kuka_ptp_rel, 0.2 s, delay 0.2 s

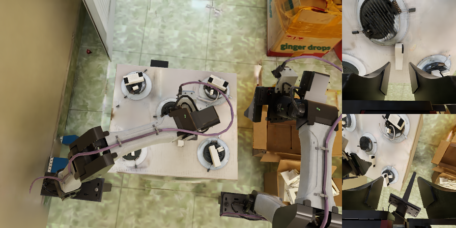R joints -8 81 72 -59 -28 -12, 290 -276 184, 39 42 -82, 24 -91 -35, 83. L joints -61 121 96 -57 -17 -63, 224 -47 62, 33 3 -95, 6 -100 -1, 44. Camera 31 -28 1037, 25 3 -97, 11 -99 0

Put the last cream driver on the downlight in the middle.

R: GRIP(83.3)
L: PTP_REL {A1 0.15, A2 0.22, A3 0.16, A4 0.02, A5 0.60, A6 -0.35}
L: GRIP(43.5)
